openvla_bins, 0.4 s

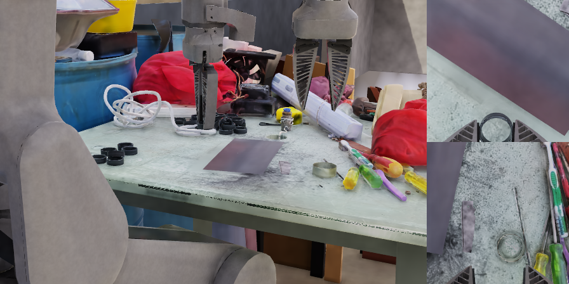R 180 -70 1046, 0 92 39, 100 3 -6, 43. L -15 -45 1184, 0 97 26, 31 25 -92, 29. Camera 329, 1 -97 -25

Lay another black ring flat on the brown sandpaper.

128 128 128 128 128 128 94 168 138 129 128 128 128 48
